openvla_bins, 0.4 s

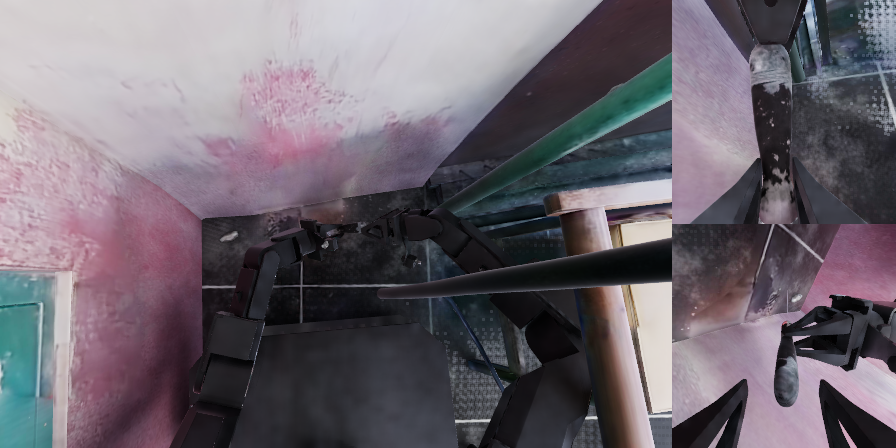R 87 9 907, -83 6 56, -52 28 -81, 56. L 7 16 949, 79 -27 55, 19 96 20, 22. Camera 1138, 4 -16 -99

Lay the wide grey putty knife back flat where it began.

128 128 128 128 128 128 142 105 150 155 111 97 148 0
